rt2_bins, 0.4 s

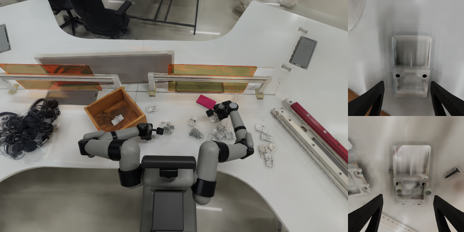R 497 -344 41, 0 0 -100, 95 33 0, 61. L 335 157 32, 1 1 -100, -100 4 -1, 57. Camera -163 -9 1229, 48 -1 -88, 2 -100 2

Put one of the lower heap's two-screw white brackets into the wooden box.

0 128 128 114 128 128 127 78 130 116 202 128 130 129 91
